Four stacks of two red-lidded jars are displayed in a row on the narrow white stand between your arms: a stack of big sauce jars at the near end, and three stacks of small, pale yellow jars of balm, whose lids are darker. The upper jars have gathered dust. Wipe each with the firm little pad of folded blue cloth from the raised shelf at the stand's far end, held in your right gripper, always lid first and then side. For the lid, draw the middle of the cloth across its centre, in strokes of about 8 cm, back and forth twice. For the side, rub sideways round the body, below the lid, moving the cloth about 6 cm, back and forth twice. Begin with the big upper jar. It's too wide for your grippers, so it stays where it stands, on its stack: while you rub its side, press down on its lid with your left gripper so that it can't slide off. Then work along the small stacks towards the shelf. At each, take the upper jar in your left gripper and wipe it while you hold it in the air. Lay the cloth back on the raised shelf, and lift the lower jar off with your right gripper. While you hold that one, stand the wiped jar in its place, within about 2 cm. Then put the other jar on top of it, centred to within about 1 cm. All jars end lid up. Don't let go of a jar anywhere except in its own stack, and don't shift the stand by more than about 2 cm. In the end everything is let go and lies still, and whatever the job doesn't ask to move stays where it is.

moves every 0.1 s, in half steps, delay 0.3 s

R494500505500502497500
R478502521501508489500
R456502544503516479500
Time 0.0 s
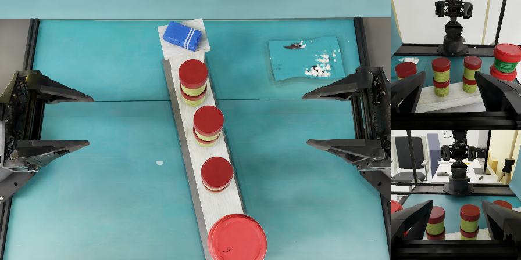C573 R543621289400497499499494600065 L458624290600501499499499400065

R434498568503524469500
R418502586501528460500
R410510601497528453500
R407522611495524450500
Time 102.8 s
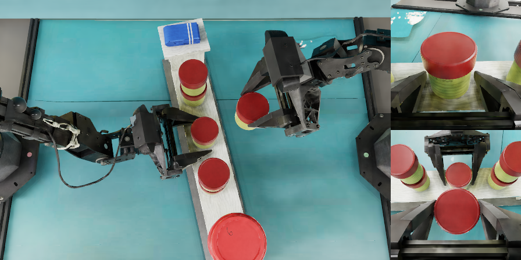C573 R523643300434574487480499598054 L506677298596523518518501402063

R463508499 L492488506
R441502494 L483484504
R430500491 L457478499
R427500490 L442466493
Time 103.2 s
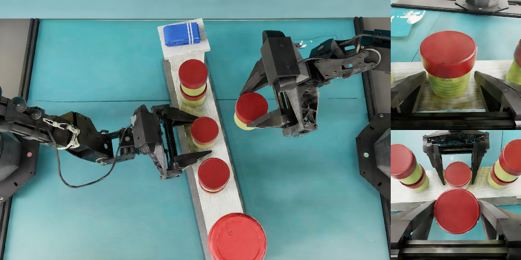C573 R521644300435575488481500598054 L506677298596523518518501402063

R434504492 L436458488
R442510493 L435454484
R458518496 L442446486
R473522499 L451444488
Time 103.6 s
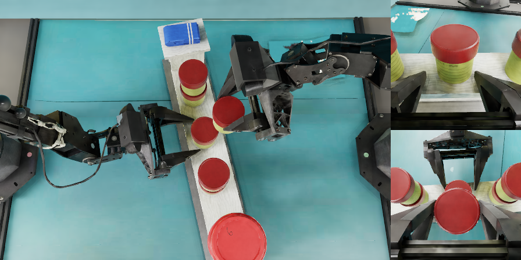C573 R508644298435575488481500598054 L496673297595523519519500402063

R486518502 L466458494
R491512502 L475464495
R496512501 L479468497
R497516500 L481470495
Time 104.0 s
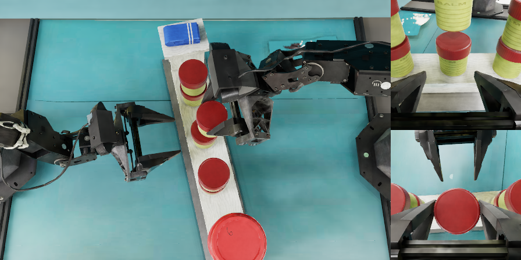C573 R504647298435575488482500598054 L488665296596522519519500402063

R500518500 L482474494
R502520499 L485480494
R503518497 L491488495
R503514500 L493490498
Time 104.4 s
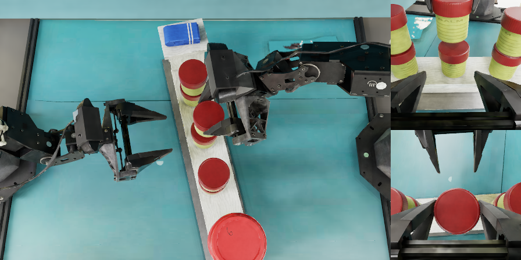C573 R503648298434574488482499598054 L486660295596522519519500402063

R503512500 L492488499
R503512500 L490484498
R503510500 L491484495
R504510499 L492490496
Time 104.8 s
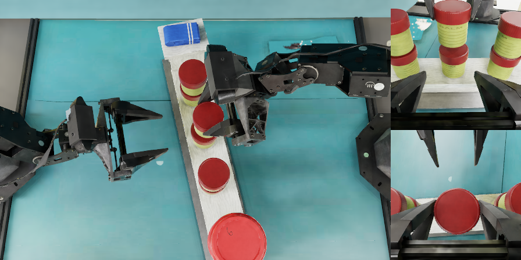C573 R503648298434574488482499598054 L484658295596522519519500402063

R504510499 L496494495
R503510500
R504512499
R504510499
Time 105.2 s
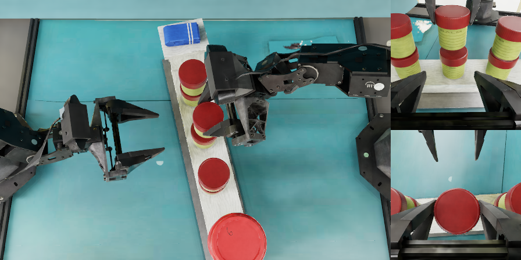C573 R503648298434574488482499598054 L483656294596522519519499402063

R504510499
R503512500
R503510500
R501508502
R501508502
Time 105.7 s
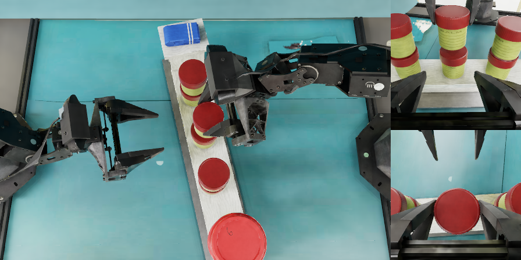C573 R503649298434574488482499598054 L483656294596522519519500402063

R503508500
R501508502
R501508502
R501508502
R501508502
R503508500
R503506500
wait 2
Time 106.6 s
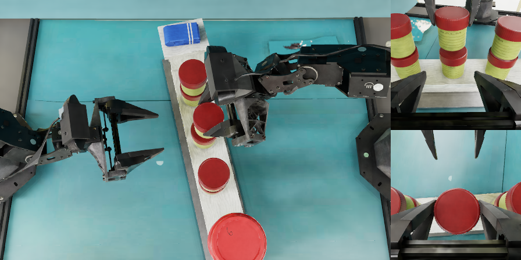C573 R503649298434574488482499598054 L483656294596522518519500402063

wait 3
R493502498
R488504495
R489512493
R492514496
R494508499500500503514
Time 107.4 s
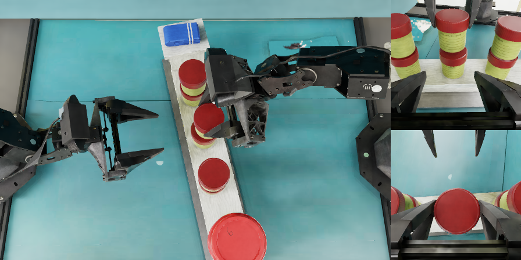C573 R503651297435575488481499598054 L483656294596522518519500402063

R499508498500500500512
R502508499499500498508
R500502500
R510492502
